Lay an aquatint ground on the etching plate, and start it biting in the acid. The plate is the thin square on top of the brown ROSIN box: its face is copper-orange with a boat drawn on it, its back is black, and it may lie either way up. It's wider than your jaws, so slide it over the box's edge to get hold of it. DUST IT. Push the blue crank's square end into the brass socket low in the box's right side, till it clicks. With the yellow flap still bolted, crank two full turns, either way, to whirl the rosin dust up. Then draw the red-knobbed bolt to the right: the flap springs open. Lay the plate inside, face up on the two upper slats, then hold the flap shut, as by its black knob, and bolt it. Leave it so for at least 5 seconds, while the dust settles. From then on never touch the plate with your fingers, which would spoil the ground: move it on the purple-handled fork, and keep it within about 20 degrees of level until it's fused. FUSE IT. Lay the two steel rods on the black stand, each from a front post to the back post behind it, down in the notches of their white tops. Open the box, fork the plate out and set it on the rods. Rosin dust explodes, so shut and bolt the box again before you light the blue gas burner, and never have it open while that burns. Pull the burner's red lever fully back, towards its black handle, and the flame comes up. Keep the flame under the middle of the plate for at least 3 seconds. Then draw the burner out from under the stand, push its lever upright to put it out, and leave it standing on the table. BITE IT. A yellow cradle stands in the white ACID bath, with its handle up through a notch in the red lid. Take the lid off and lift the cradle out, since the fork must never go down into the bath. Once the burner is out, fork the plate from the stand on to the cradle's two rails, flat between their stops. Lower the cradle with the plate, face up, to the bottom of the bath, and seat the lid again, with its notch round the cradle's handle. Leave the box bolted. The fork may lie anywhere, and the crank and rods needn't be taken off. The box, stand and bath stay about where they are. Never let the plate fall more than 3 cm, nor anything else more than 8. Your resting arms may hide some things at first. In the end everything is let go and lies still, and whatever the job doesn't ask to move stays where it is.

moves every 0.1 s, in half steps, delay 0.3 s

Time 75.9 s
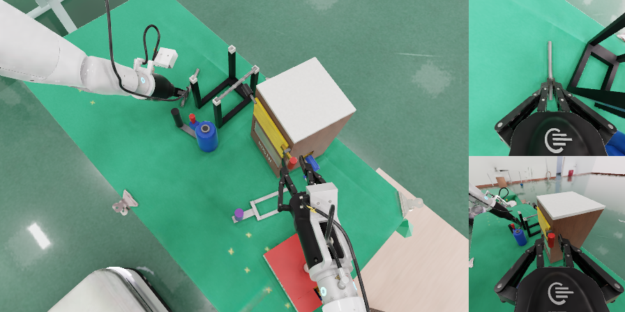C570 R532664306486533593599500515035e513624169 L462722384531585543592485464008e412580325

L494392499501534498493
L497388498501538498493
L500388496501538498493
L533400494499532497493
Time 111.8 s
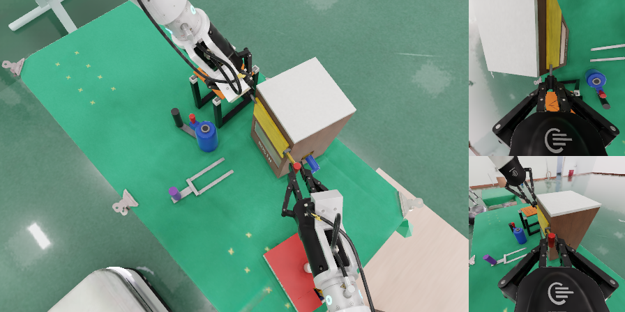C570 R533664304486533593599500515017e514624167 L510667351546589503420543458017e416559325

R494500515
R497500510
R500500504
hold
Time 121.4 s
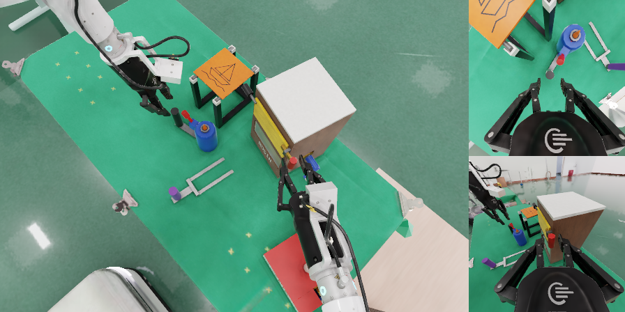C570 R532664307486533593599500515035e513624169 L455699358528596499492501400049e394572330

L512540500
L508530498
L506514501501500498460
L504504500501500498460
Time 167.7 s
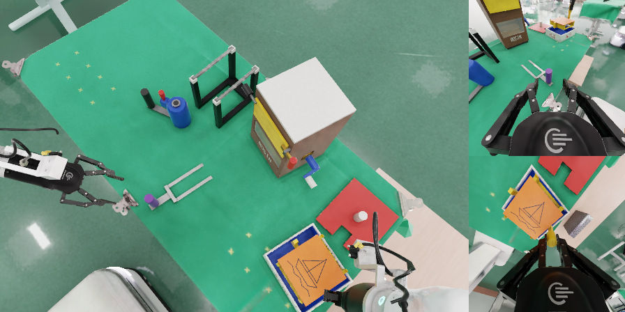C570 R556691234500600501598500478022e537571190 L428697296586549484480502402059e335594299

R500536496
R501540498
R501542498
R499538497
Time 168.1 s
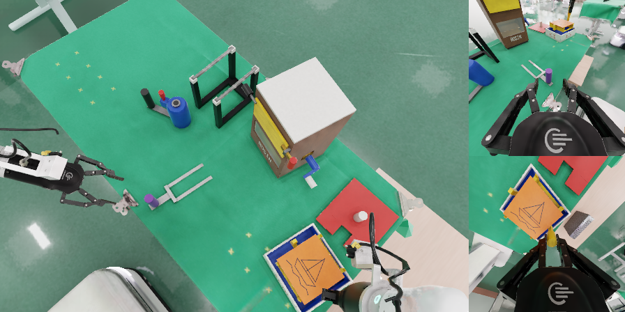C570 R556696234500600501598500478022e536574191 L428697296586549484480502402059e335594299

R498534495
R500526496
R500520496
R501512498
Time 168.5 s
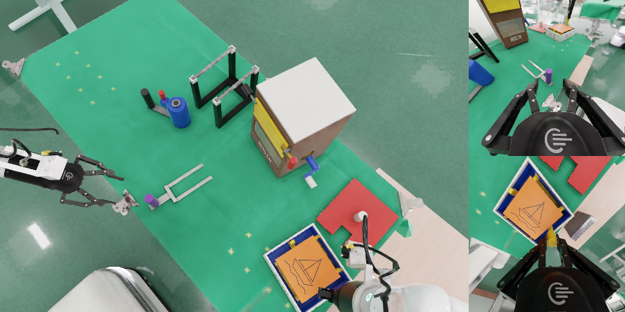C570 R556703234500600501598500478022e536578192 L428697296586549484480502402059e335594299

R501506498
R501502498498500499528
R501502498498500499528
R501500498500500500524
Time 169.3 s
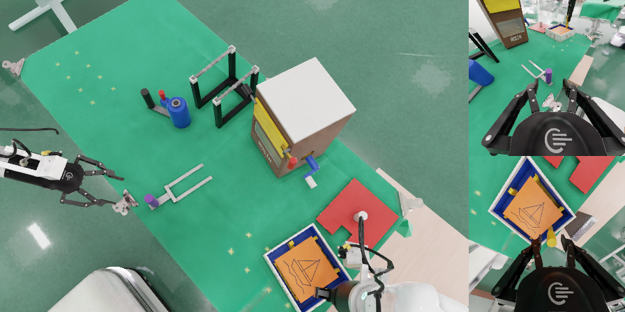C570 R556705234500600501598500478048e536578192 L428697296586549484480502402059e335594299

R489432507509516492500
R496458519515520490500
R512482532517526487500
R526506544518528485500
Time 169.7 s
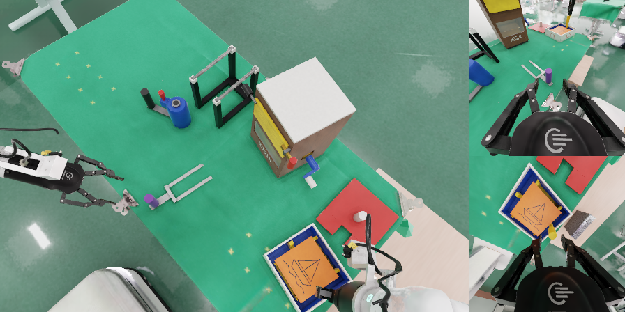C570 R554694235503600503596499472048e537573188 L428697296586549484480502402059e335594299

R533516555518524485500
R521514532509512492500
R518516533508512493500e499526506
R530522549513520489500e498534512
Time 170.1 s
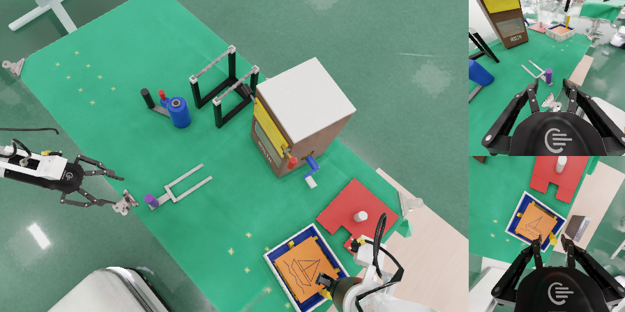C570 R558693244515598515587494451048e538572183 L428697296586549484480502402059e335594299

R524520543512514491500
R521522544511514493500
R533524551513522489500
R525520546509514492500
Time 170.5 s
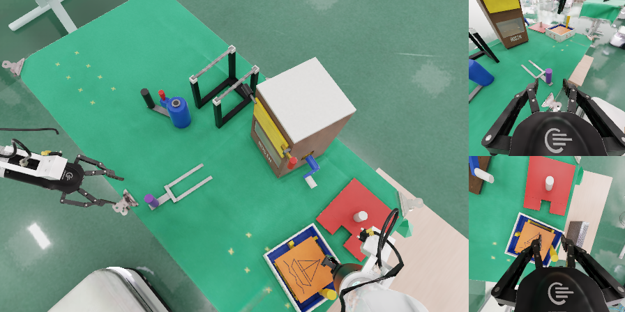C570 R563697252522595520581493442048e537577185 L428697296586549484480502402059e335594299

R525522546511514493500
R535524552515522490500
R523520545510514490500
R517518544509514492500
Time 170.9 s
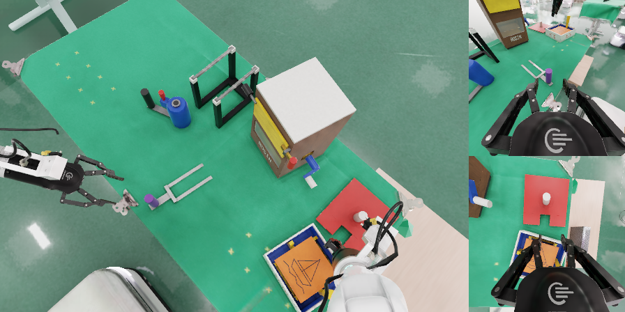C570 R570701261532592524570494429048e536582190 L428697296586549484480502402059e335594299

R522518542511516493500
R519518540509514492500
R512512527506510494500e484540516
R507508525505506496500e482540511
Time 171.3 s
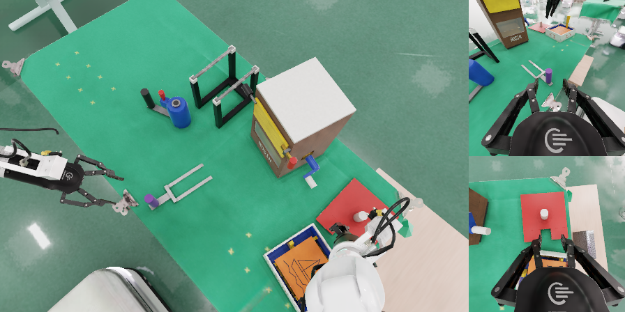C570 R576705269541587527560496420048e533589195 L428697296586549484480502402059e335594299

R509510517506510497500
R507510516505510496500
R505506516505506496500
R503504515504504498500e485530506
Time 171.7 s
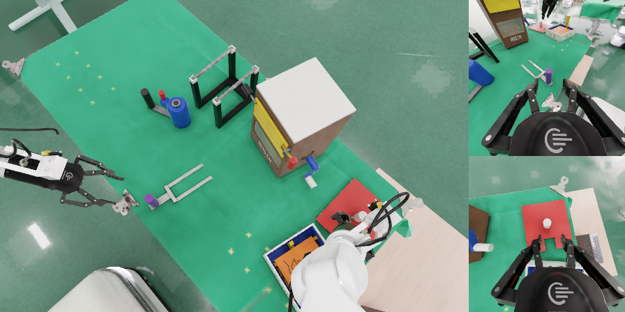C570 R579706275546584528554498416048e530596199 L428697296586549484480502402059e335594299

R505504512504506498500e482536504
R505506512504508498500
R503506511504506498500
R502502508
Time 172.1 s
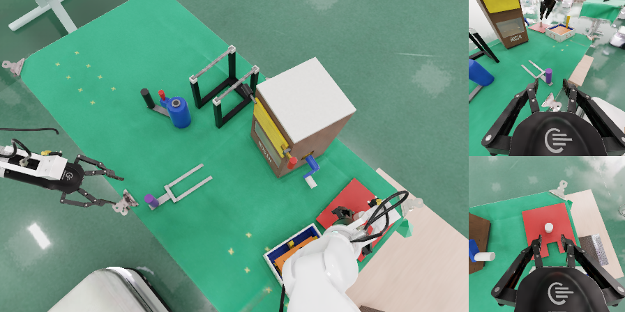C570 R581707278550582528550499413048e527600201 L428697296586549484480502402059e335594299

R498502503e493512501
Re496510500
hold
hold
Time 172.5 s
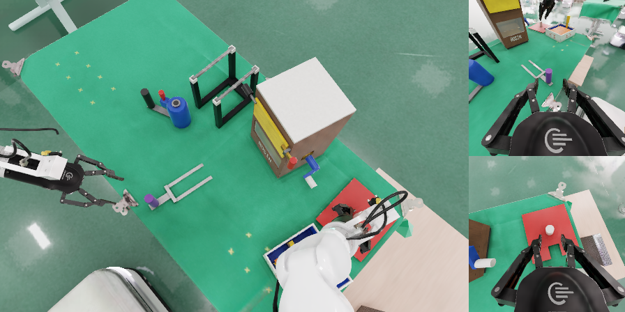C570 R581708279551581528547500412048e525603202 L428697296586549484480502402059e335594299

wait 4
R514520508
R525540516
R522548517
R515544518
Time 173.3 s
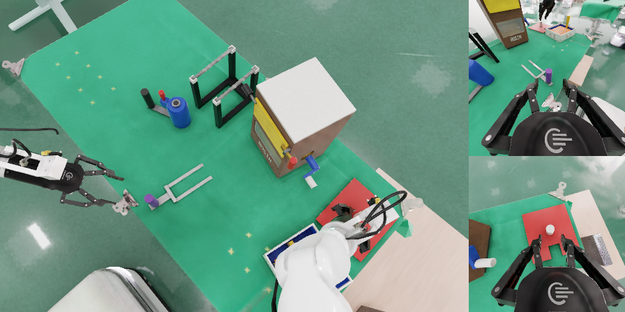C570 R582709280552581528548500412048e524605203 L428697296586549484480502402059e335594299

R513534514
R509526512
R502514508500500500460
R498504503500500500460
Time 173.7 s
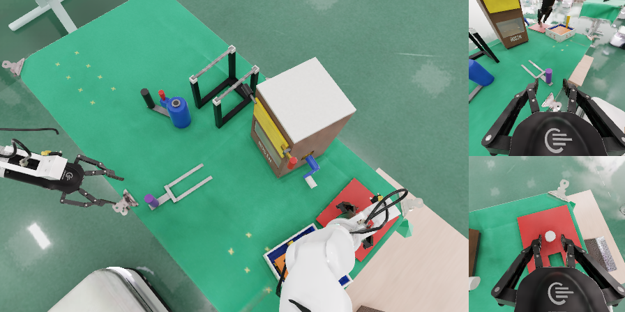C570 R587718282552581528547500412048e520607209 L428697296586549484480502402059e335594299

R499500502500500500462
R501500498500500500476
R501502498500500500476
R501502498500500500476
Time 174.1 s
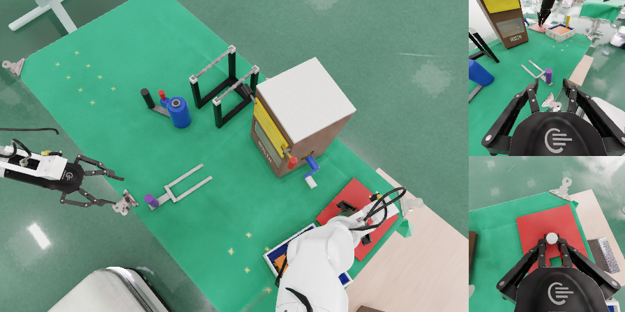C570 R587719283552581528548500412024e518608211 L428697296586549484480502402059e335594299

R502490497
R501480498
R504450498500494500490
R502426497500486500490
R505416491501476498490
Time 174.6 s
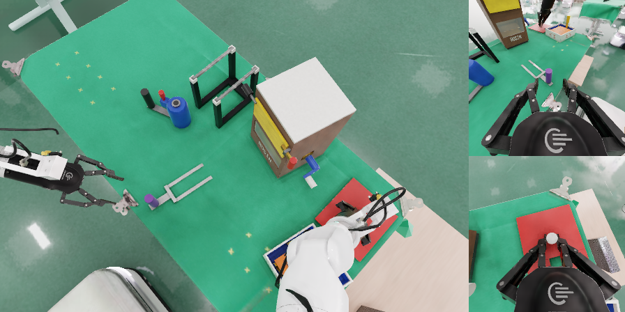C570 R587718283551581528548500412024e520606209 L428697296586549484480502402059e335594299

R504418484501468498490e550462411
R499426477500464500490e542462409
R495430476502466501490
R484442475502466501490
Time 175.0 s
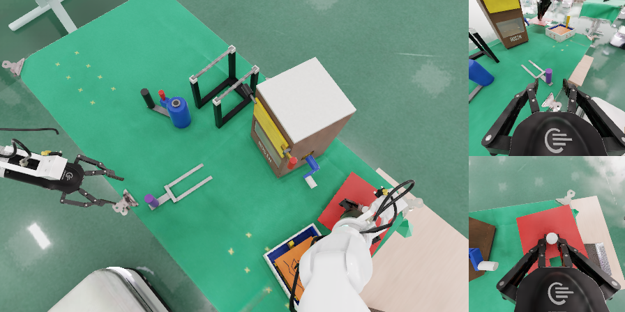C570 R584703283545581537564500423024e528600197 L428697296586549484480502402059e335594299

R476450473503464499490
R466464462502464501490
R462472458502466501490
R457482455502466501490
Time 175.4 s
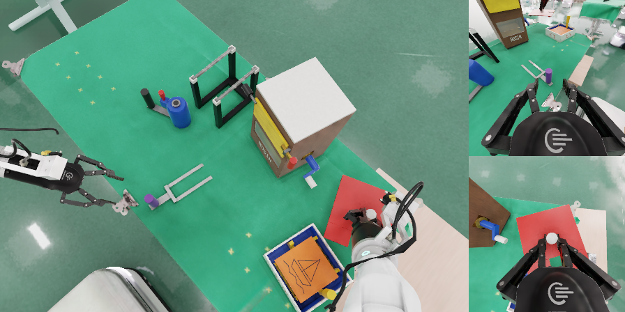C570 R580692279533581548583499444024e534592181 L428697296586549484480502402059e335594299

R450490454502466501490
R472494468502484504490
R469498469501484503490
R453496465502470501490
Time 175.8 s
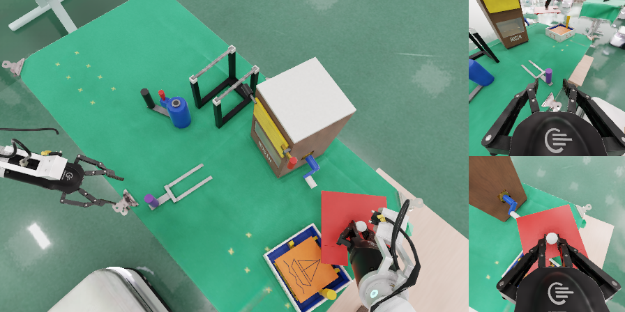C570 R570688270519581555595498470024e535588167 L428697296586549484480502402059e335594299

R465498469501480503490
R469500466501482503490
R456498464502470501490
R469504466500482504490
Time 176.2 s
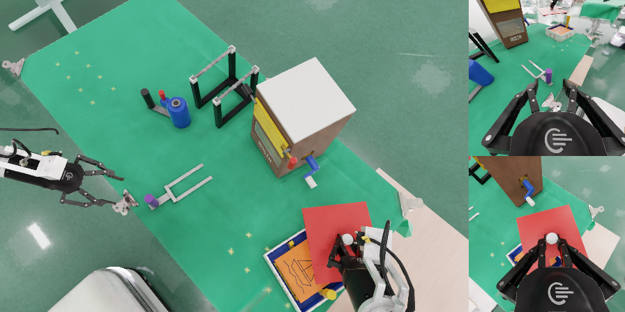C570 R563689263509582557599500484024e533587159 L428697296586549484480502402059e335594299

R474504474501486503490
R471502479502478501490
R472506473499480502490
R482502483501490503490
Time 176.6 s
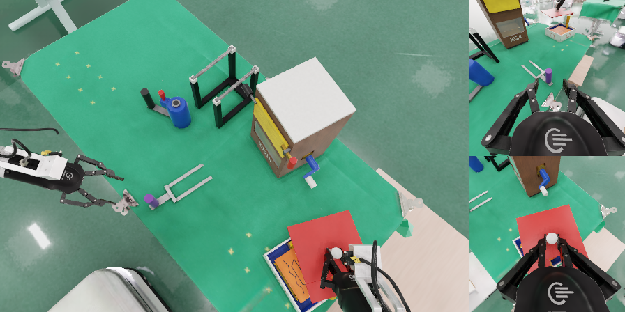C570 R555689258499581558600499503024e532587154 L428697296586549484480502402059e335594299

R485504489502490501490
R489506487500488500490
R487506490499490502490
R486504497502490501490
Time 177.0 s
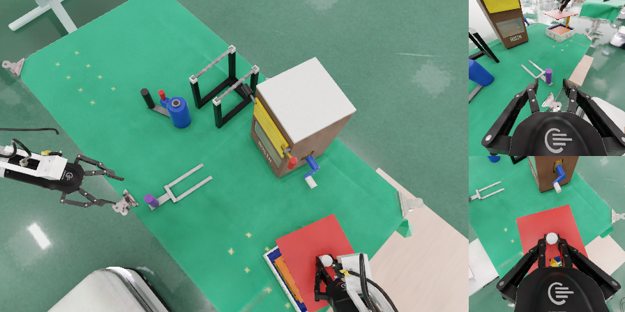C570 R551690254492581558599499515024e532588153 L428697296586549484480502402059e335594299

R489504496502490501490
R490504494499492502490
R489502496500492500490
R493500501502494501490
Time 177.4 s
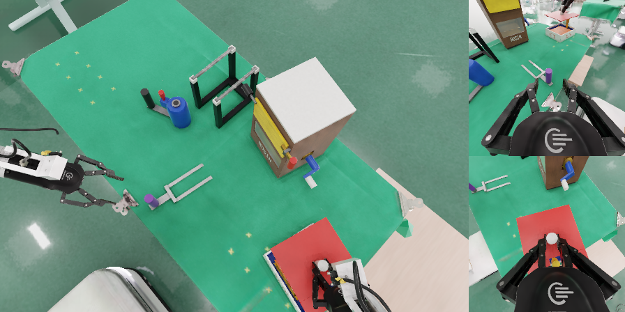C570 R548692251487581556597500523024e532589154 L428697296586549484480502402059e335594299

hold
R500498504
R497496505
R498496503
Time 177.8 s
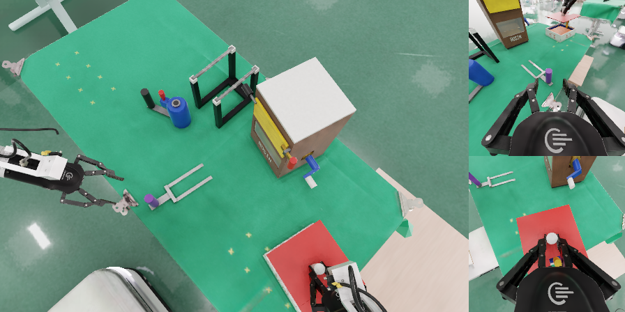C570 R547693250484582556596500527024e532590155 L428697296586549484480502402059e335594299

R501498503
hold
hold
hold
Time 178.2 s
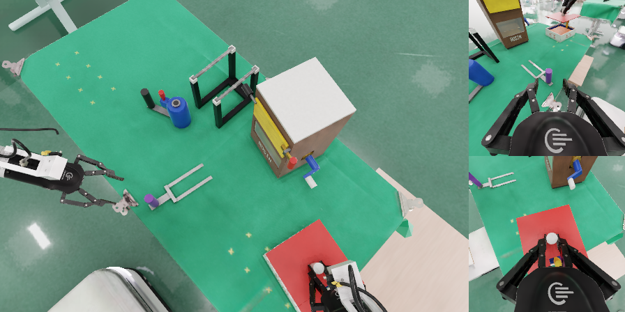C570 R547692251484581556596500527024e532590156 L428697296586549484480502402059e335594299

hold
R502512501
R502522501
R497534501
R496538502
R495542502
R495544502
R495540502
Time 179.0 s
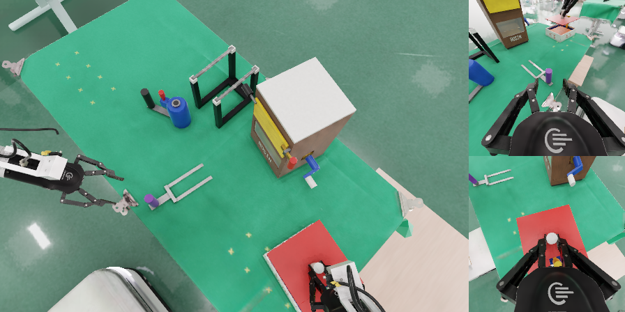C570 R547698251484581556596500527024e531593157 L428697296586549484480502402059e335594299

R495534502
R496524502
R496518502
R496514502
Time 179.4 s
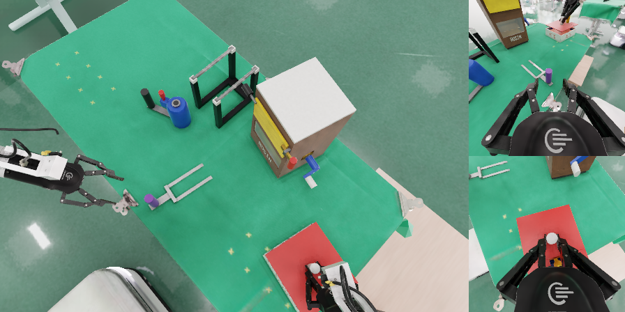C570 R547706251484581556596500527024e530597159 L428697296586549484480502402059e335594299

R496512502
R497508501
R497504501
R497500501503500499536
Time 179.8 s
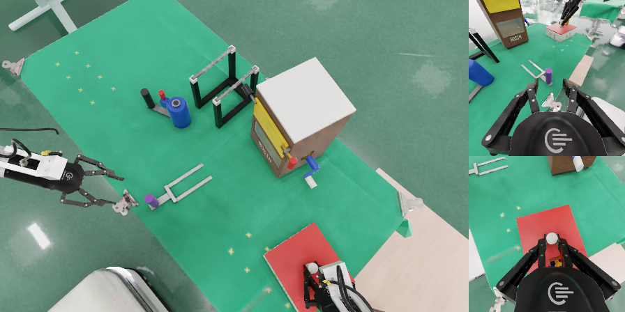C570 R547709251484581556596500527024e530599161 L428697296586549484480502402059e335594299

R497500501502500501536
R499500497500500500531
R498502499500500500512
R501482487
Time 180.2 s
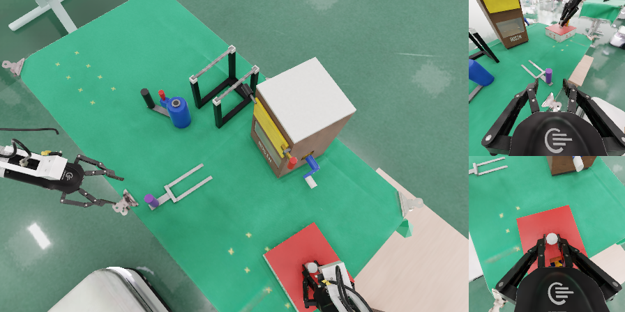C570 R547709251484581557596500526047e530600160 L428697296586549484480502402059e335594299

R508464470
R512452466
R514450467
R512446466
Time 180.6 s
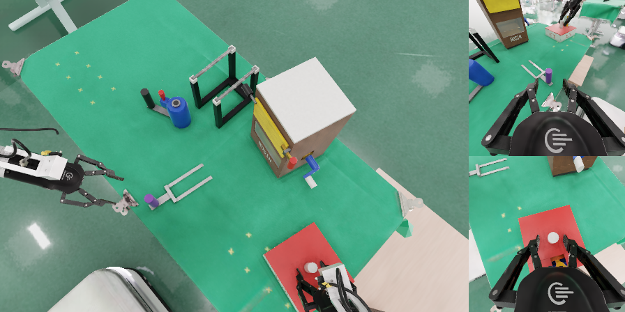C570 R547706249484581557596500527059e530598158 L428697296586549484480502402059e335594299

R513440464
R514434462
R515432460
R511458476
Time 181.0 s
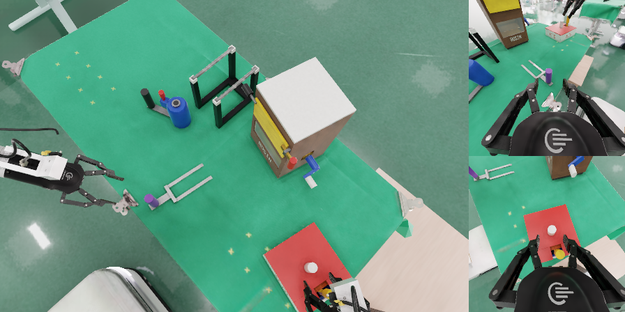C570 R549695242484581557596501527059e530592151 L428697296586549484480502402059e335594299

R507486492
hold
hold
hold
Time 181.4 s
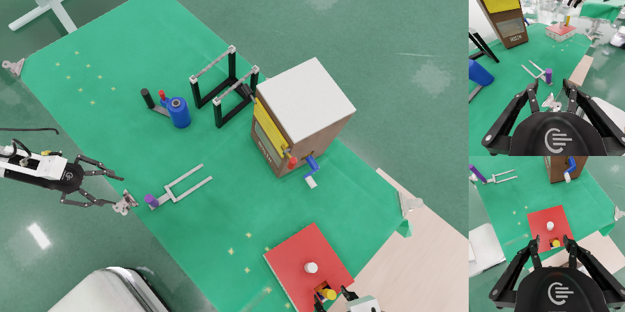C570 R551687237484581557596500526059e529587147 L428697296586549484480502402059e335594299

hold
hold
hold
hold
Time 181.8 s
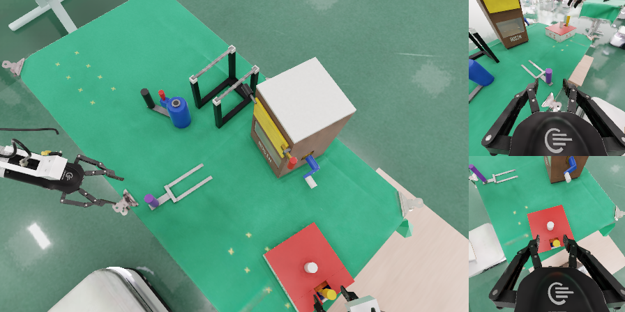C570 R551687237484581557596500526059e529587147 L428697296586549484480502402059e335594299

hold
hold
hold
hold
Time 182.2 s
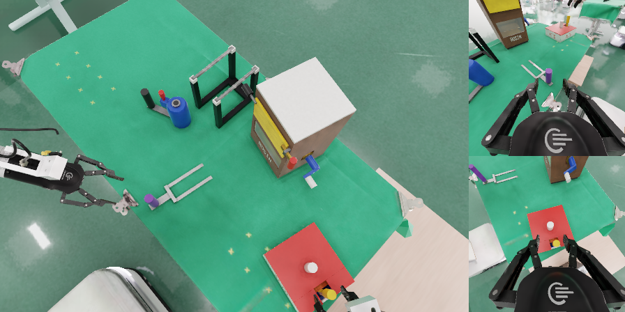C570 R551687237484581557596500526059e529587147 L428697296586549484480502402059e335594299

hold
hold
hold
hold
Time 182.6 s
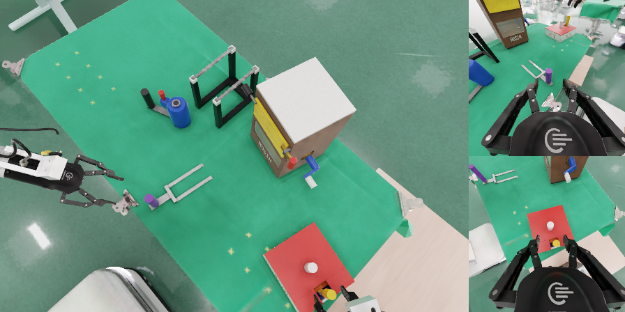C570 R551687237484581557596500526059e529587147 L428697296586549484480502402059e335594299

done
